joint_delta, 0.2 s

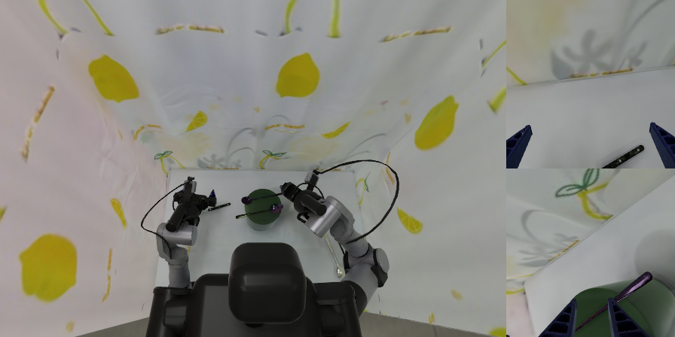R joints -35 -42 10 -136 -46 93 -4, 422 -126 290, 64 30 -71, -33 -73 -60, 28. L joints -8 8 8 -138 15 84 93, 441 218 229, 81 -13 -58, -15 -99 2, 103. Camera 54 6 1299, 41 -1 -91, -1 -100 1

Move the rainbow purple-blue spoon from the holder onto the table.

R389523553554457576607499
